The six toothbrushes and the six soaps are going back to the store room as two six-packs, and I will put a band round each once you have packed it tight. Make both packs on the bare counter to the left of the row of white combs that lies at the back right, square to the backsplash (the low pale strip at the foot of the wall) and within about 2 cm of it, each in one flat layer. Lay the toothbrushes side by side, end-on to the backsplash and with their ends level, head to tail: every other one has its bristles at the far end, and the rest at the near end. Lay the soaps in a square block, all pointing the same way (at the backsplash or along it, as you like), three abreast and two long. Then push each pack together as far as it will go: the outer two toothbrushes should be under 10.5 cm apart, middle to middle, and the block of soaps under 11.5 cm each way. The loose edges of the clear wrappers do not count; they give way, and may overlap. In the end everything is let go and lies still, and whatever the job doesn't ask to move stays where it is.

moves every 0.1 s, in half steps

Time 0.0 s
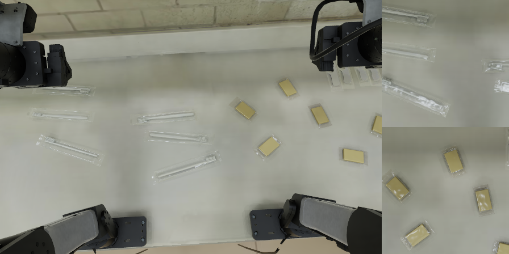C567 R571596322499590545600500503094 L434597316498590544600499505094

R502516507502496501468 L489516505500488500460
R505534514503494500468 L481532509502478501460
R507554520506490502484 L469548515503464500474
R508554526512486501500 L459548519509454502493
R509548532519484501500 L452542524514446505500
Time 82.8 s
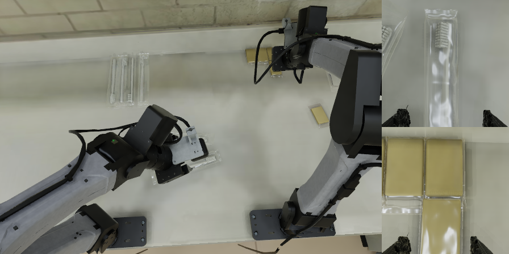C567 R571660369497585553600500506040 L498656289549586514529499404047

R549488407494492498523 L494518501500498507500
R548508391490488500523 L496522499498498509500
R538510401490488500512 L497524498497498508500
R533502408494486501500 L497526498497498508500
R530500405494484501500 L495526496498498509500
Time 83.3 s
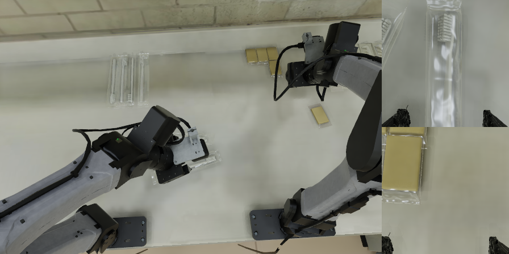C567 R582659354496585552600499509062 L498658289545588514530499404047

R529502407494484501500 L494526495498498509500
R530504405494484501500 L494526495497498508500
R527506403493484502500 L492528494496498509500
R523508405493484502500 L493528492496498509500
R520508405492484504500 L495536494497498508500
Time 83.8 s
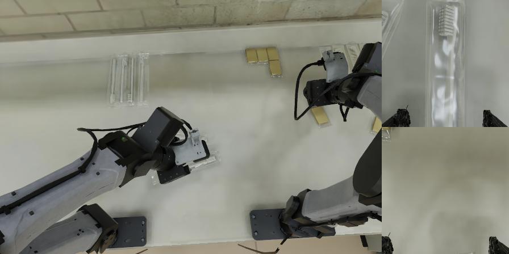C567 R592658340495585552599497514062 L497661289542590513530500405047

R514508411492482504500 L499542494
R508510414492484504500 L499548494
R500510423491484506500 L494548491
R493510432492486507500 L493544490
R488510439492488507500 L494538491
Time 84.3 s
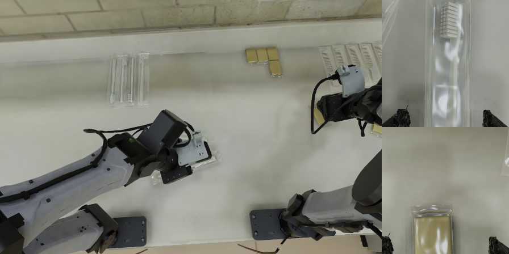C567 R598658330493585552598496520062 L498665290542590513530500405047

R484510444491490508500 L493536490
R482510450493492510500 L491534488
R483510453493492510500 L491532486
R482510454493494510500 L489532485
R482510454493494510500 L489532485495500504500
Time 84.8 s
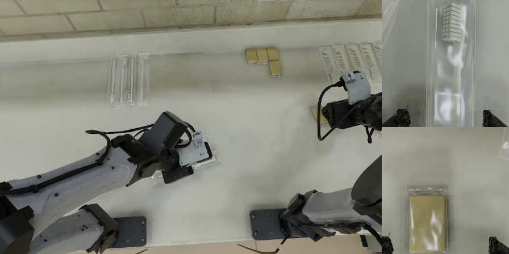C567 R601658326492585551597495523062 L499667291542590514530501405047

R480510456493494510500 L487532483495500504500
R477510461493496510500 L487530483495500504500
R473508465493496510500 L487526483495500504500
R471508469493498510500 L487524483494500505500
R473508470493498510500 L487524483494500505500
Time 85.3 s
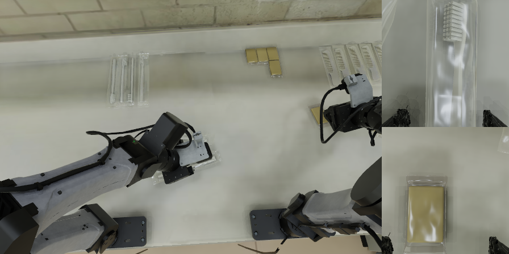C567 R601658324492586551597495525062 L499668291542589515530501405047

R474508471493500510500 L487524483494500505500
R473510470492500511500 L489520485496500505500
R478508476493500510500 L493512490
R486506485495500506500 L498504496
R492504491
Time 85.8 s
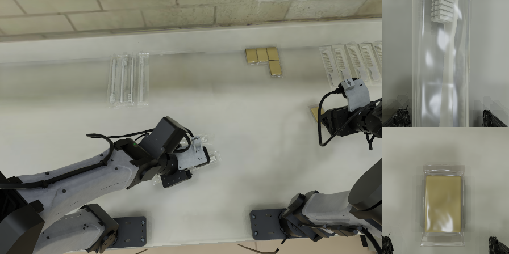C567 R598659321488587549597499525062 L497671289540591512530499405047

R495502496
R500498500
hold
hold
R501518516
R499532524
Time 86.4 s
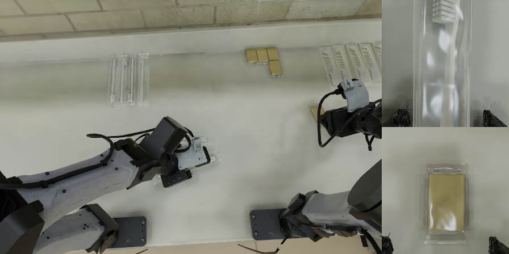C567 R598660321488587548597500525062 L498671289540591513530500405047

R497542530
R500546534
R504540535503504500500
R506532532504506498500
R508524526502506497500
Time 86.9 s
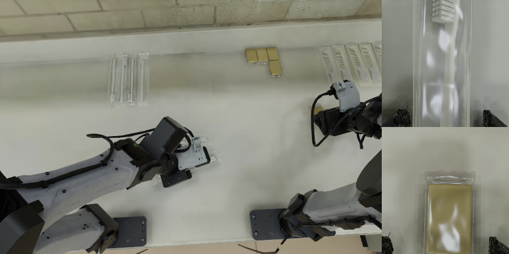C567 R597666324486587548596501526062 L497671289540591513530500405047

R506522522501506498500
R507526518
R507530515
R506532512
R506530512
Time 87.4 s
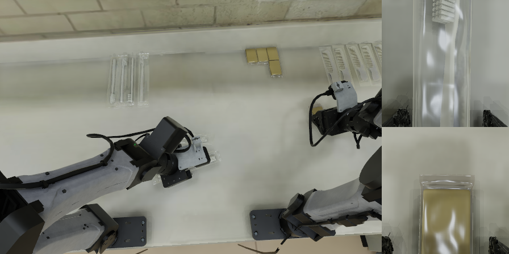C567 R597668325486586549597501525062 L497671289540591513530500405047

R505524514
R505518511
R505514511
R503514510
R503514510
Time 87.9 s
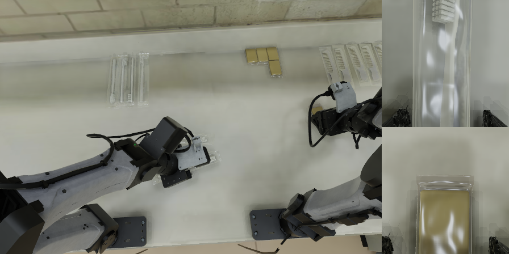C567 R597669326487586549597501525062 L497671289540591513530500405047

R503514510
R502514507
R505510504
R506504502
R506502499
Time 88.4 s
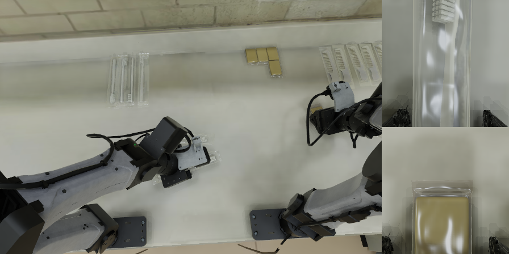C567 R597671327487586549597501524062 L497671289540591513530500405047

hold
hold
hold
hold
R498500499500500500460 L500500500500500500460
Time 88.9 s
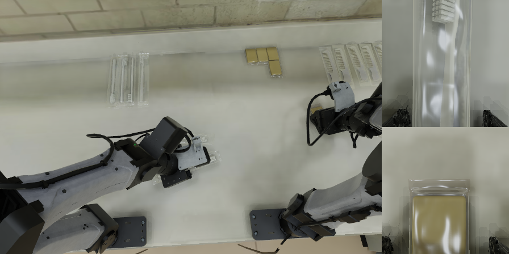C567 R598671327488586549597500524062 L497671289540591513530500405048

R498500499500500500460 L500500500500500500460
R498500499500500500460 L500500500500500500472
R498500499500500500468 L500500500498500499484
R498500499500500500468 L500500500498500499484
R498500499500500500468 L500500500498500499484
R498486499 L501486498
R498472499 L501472498
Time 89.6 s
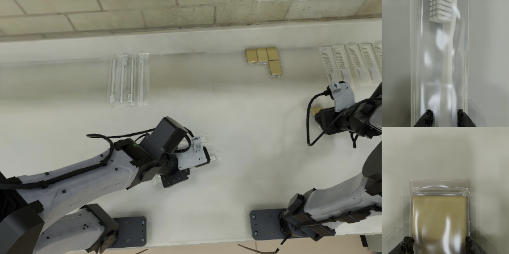C567 R598671327488586549597500523034 L497671289540591513530500405017

R493448502 L495448504500498500490
R488424509 L493428510500496500490
R482418524503502500490 L478424533500486500490
R480424535504504498490 L460434548497476500490
R482450524 L460462535493480502490
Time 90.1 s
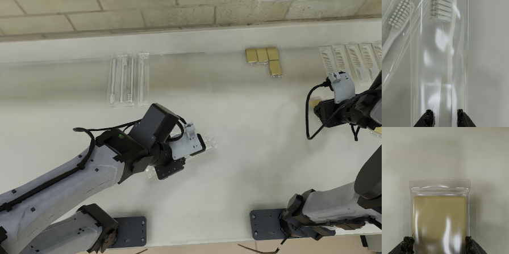C567 R593663329488587549597500525034 L493661294539590518539501408017

R482458521499508502490 L457466531494480501490
R483452527500510500490 L457458538497480500490
R479442539504510498490 L451446553500476497490
R476442547507510498490 L451446563502474497490
R474448548507512498490 L448456561501474498490
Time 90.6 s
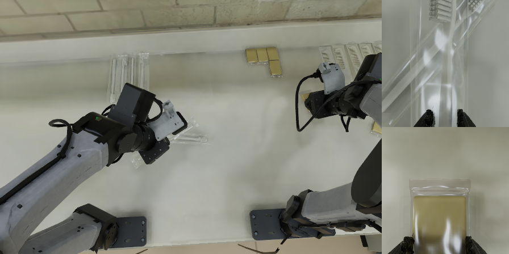C567 R587660333488588547597502522034 L483655303534591524557500418017

R477454545507512498490 L450468555498476499490
R476458549507514498490 L447478558498474499490
R478460553507514498490 L447486563498472499490
R479462556508514496490 L448490561498474499490
R479468559508514496490 L447488568500472497490
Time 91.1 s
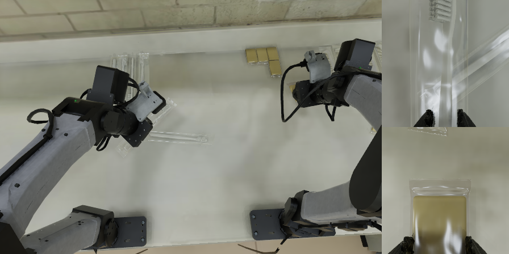C567 R578658339489588546598502519034 L471653313528591529573500431017

R479474559507514498490 L446484574501470498490
R481476560510514497490 L447484575504470498490
R481472566510514497490 L446484580504466498490
R479472569512514497490 L441486583506464499490
R479472569512512497490 L440484585507464500490
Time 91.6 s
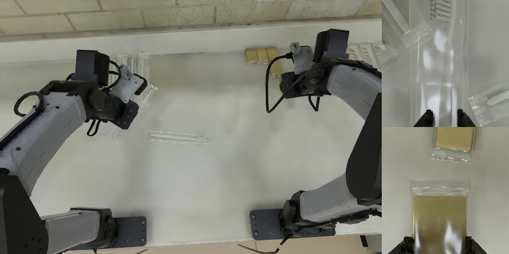C567 R571659345490589545599503515034 L462653323523592532584497445017

R477476568512512497490 L435486589507462500490
R477480568512514497490 L432486589507462500490
R477480568512514497490 L433488587509462502490
R476482569512514497490 L432494586508462503490
R475482571512512497490 L430498588508460503490
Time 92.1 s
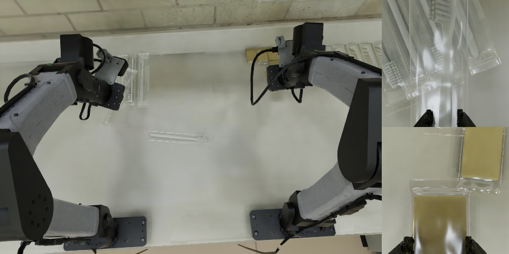C567 R563661353493589545599502511034 L450654336515592537595498467017

R478484571512512497490 L429500587506462502490
R480484565512512497490 L425502589508460503490
R482482561514512498490 L422502589508460503490
R485480558514510498490 L424502586508460503490
R496500559514508498490 L424504586508460503490
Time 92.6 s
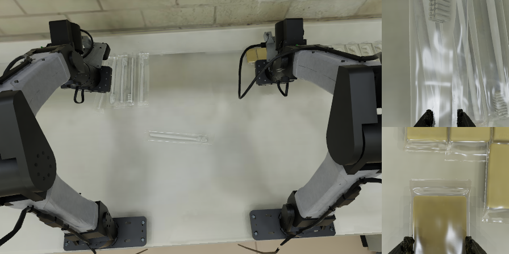C567 R557664359495589545600502507034 L438656349506592539599498489017

R506518559514508498490 L423506585508458503490
R512514551512506497490 L441502566506468505490
R510506550512506497490 L460520550505480504490
R510496550514504498490 L477534538505488504490
R510494550514504498490 L484542538505492504490
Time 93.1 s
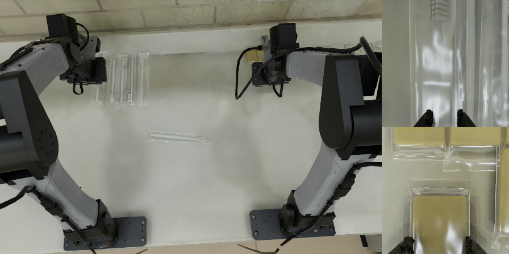C567 R557671362496589545600502506034 L432660356501592539600498503017

R512492548514504498490 L486542537505494504490
R509494542511502498490 L487538531506494505490
R508494536507502498490 L485534527505494504490
R506496532507502498490 L487534521505496504490
R505496526 L488532513
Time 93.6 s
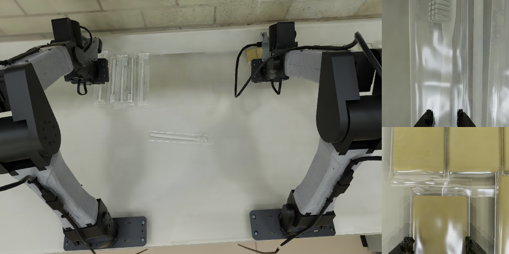C567 R557671366496587549600502506034 L431665360500591542600498504017

R507496525 L490532510
R508496526 L488534509
R509498529 L488538509
R509498529 L489540505
R508498523 L489534505
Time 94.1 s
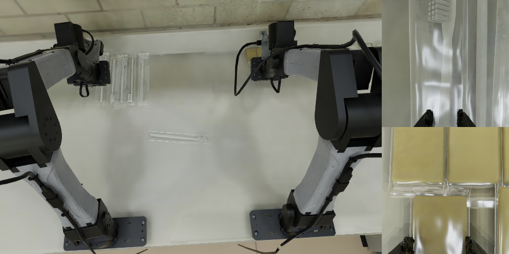C567 R557671368496587550600501506034 L431668360500591542600498504017

R509498519 L489526505
R508498516 L490522507
R508498516 L490522507
R508498516 L489522505
R506498512 L489522505
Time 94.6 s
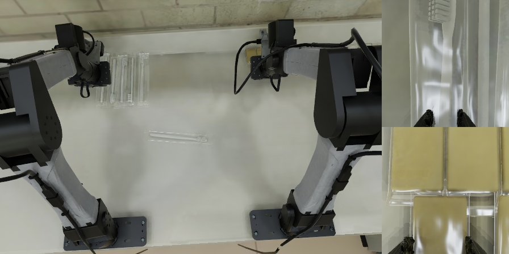C567 R557671369496586550600501506034 L431669361500591542600498504017

R506498509 L490518503
R505498506 L493508502
R505498504 L496502505
R504498501 L498498503
R504498501
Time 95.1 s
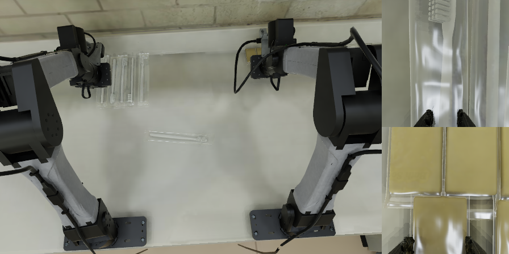C567 R557671370496586550600501506033 L431671361499591542600499505017

R504498501
R503498502
R503498502
R503498502
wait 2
R502498501500500500514 L500500500500500500514
R502498501500500500506 L500500500500500500506
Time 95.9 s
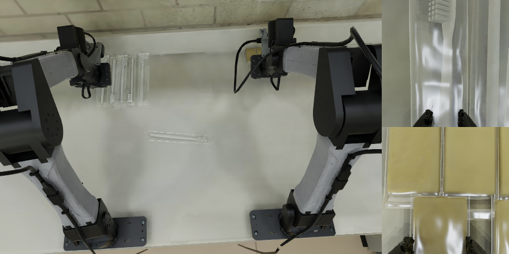C567 R557671370497587550600500505038 L431671361499591542600499505021

R502498501500500500505
hold
R496498499
R496498499
R496498499
R497488498 L501490498
R497478498 L501480498
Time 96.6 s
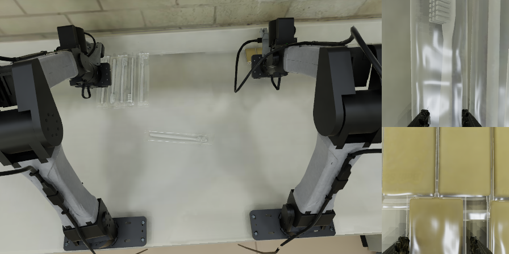C567 R558671370498587550600500505039 L431671361499591542600499505022

R496462495 L501462496
R498444493 L500444493
R503428485 L504428488500496500500
R509414482506502502500 L505408489502494501500
R531424471507506500500 L517412480502484501500
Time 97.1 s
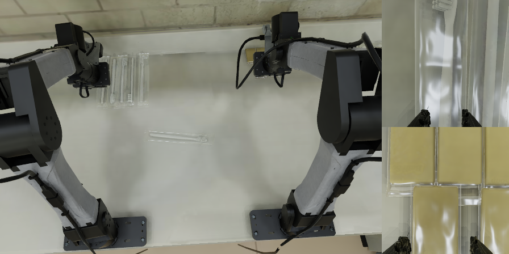C567 R558666368498588547600500504039 L431669359499592539600499507022

R551446461506510502500 L531428471502476501500
R566472447504512501523 L545450459497468500526
R571494431499512502523 L549466447494464498526
R557498435499508502512 L539478440490462497513
R554490443502506501500 L535480439490460497500
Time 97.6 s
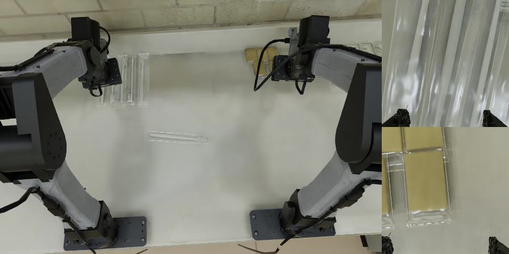C567 R574661359505588548600499491062 L440662354492593537597499524047

R553484445504506501500 L535478439490458497500
R549486447506504502500 L534478440491460498500
R549486447506504502500 L535478436491458498500
R551488448506504502500 L534478433491456498500
R547488453507502500500 L530478435491460498500
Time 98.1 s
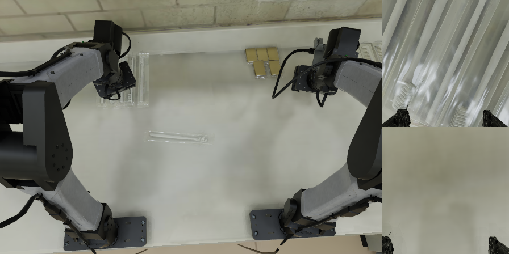C567 R588661348510588546598499481062 L449661347487595530589498545047

R548488451509502502500 L531478434491458498500
R548488451509502502500 L531478431490458497500
R545488456509502502500 L528480431490460497500
R546486457509502502500 L529478430490460497500
R548488456509502502500 L529478430491458498500
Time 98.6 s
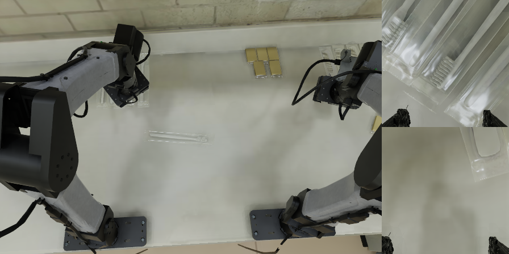C567 R602661339514588545596499472062 L457660339485596523577497564047

R543490455507500500500 L528478431491460498500
R544492453507500500500 L528478431491458498500
R543492452507500500500 L527476430491458498500
R539492454507500500500 L524476431491460498500
R540492452506502502500 L527474430492460497500
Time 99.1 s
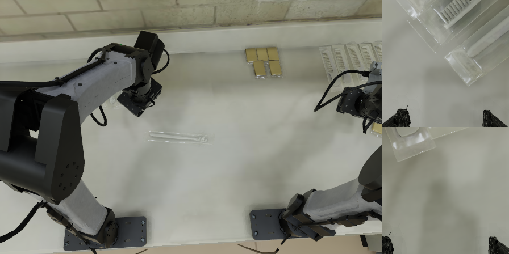C567 R616660329519588544593498463062 L466660331484597516560497580047

R540492452506502502500 L528474429491458496500
R536494454506500502500 L527476430491460496500
R538494456506500502500 L529478430489460495500
R533494462506498502500 L527476433489464495500
R529494467505498504500 L525476436490466493500
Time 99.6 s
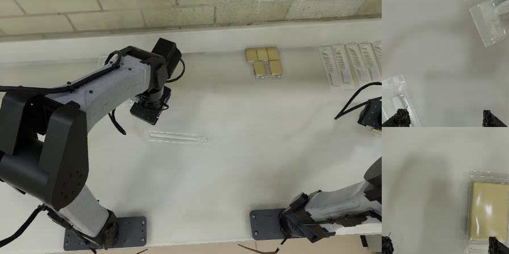C567 R628660319523587543589498455062 L474660324484598510541497591047

R522494477505496504500 L519474440492472494500
R517494487505494504500 L515474446494476495500
R510496493505494504500 L511476448492480497500
R506498495505494504500 L505480449490484497500
R504498495505494504500 L501480451488486499500
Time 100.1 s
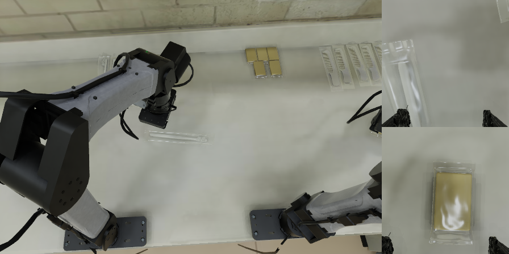C567 R634660314525587542588498453062 L478659321487599509528495596047

R504496498505494504500 L500480453490488500500
R504496498505494504500 L499480454490490500500
R503496500505496504500 L499480454490492500500
R500498500505496504500 L498480456490492500500
R496498502505494504500 L495480459490496500500
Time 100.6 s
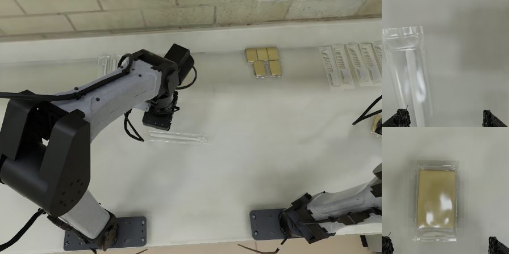C567 R637660312525587542587498451062 L480659319488599507522496597047

R494496505505494504500 L492478460492498501500
R491496508506492502500 L490478463492500501500
R490496510506492502500 L490478463490500503500
R490496510505492504500 L488480462490502503500
R490496510505492504500 L490482463490502503500
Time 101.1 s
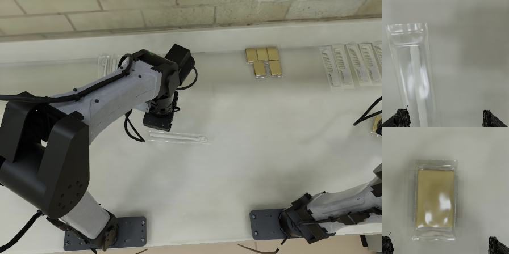C567 R637660312525587542588498452062 L480658318488599507521496598047

R491498508505494504500 L489484467492502501500
R494498505 L489492472490500503500
R496500502 L490500480492500504500
L494504488495500504500
L496504495
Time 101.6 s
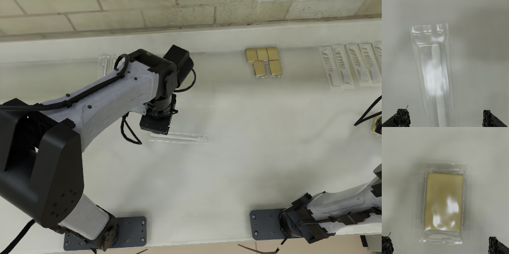C567 R636659313523587545589501454062 L479656314487599504522499598047

hold
hold
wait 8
L521510498501502496500
L540518492499502492500
L564528487497504488500
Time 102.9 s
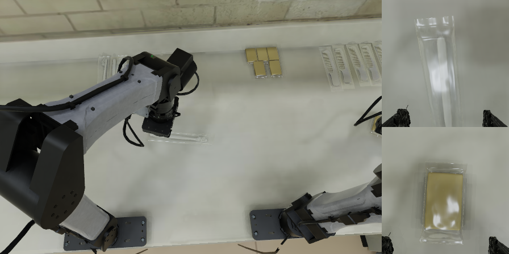C567 R636659313522587545589501454062 L482656312488599503523500597047

L579538486497504483500
L562536493498502486500
L558536495497500488500
L557534497496498485500
R506518512500504500500 L544538500497500488500
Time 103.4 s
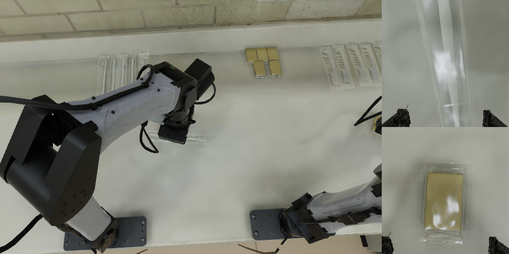C567 R636659313522587545589501454062 L492661309494600502526500596047

R512532521500506500500 L531540505497498490500
R519540529500508497500 L514540508499498494500
R525530531502510494500 L511536508
R527516535504508491500 L508532509
R526508532505508489500 L508528509
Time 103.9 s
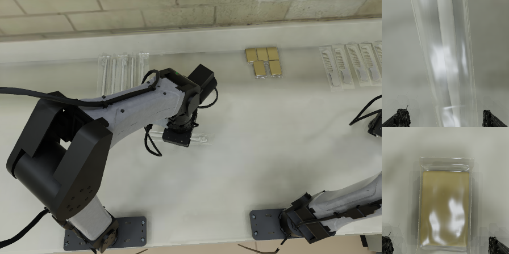C567 R637668315520589542587503452062 L494665309496600502526500597047

R525500526505506489500 L508524509
R521500523505506489500 L507526508
R519502519504504491500 L507530508
R515508516504504491500 L505534506
R511512515503504492500 L505536506
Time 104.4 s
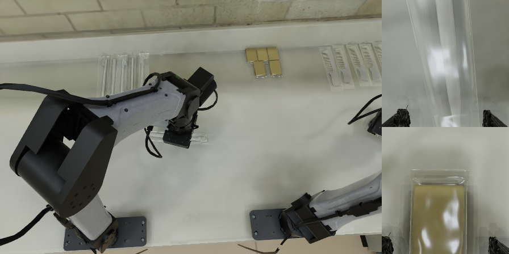C567 R638670316522588542587502451062 L494667309496600502526499597047

R509512514503504492500 L506532509
R506510512502502494500 L506526509
R504508508 L506520509
R502506507 L505518506
R502504507 L505516506
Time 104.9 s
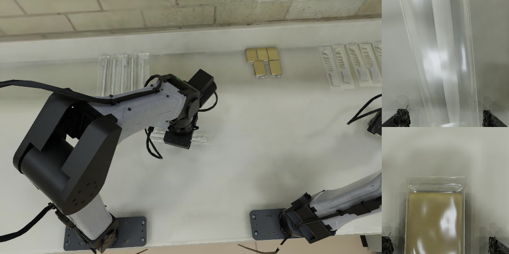C567 R639671317523587543587501450062 L494670309496600502526499597047

R502502507 L504516505
R501504506 L504516505
R499504504 L505514504
R496506502 L503508502
R495506496
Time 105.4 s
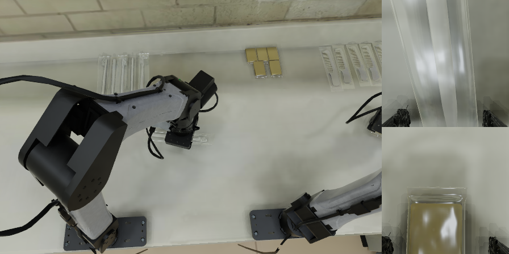C567 R640670319525586544587500450062 L495672310497600502526499597047

R495508496
R497504498
hold
hold
hold
hold
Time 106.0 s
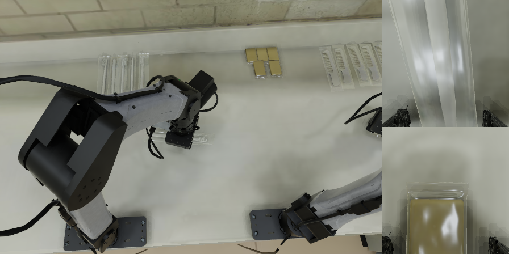C567 R640671318525586544586500450062 L495672310497600502526499597047

R498500499500500500460 L498500499500500500460
R498500499500500500460 L498500499500500500460
R500500500500500500460 L500500500500500500473
R500498500500500500468 L500498500500500500483
R500498500500500500468 L500498500500500500483
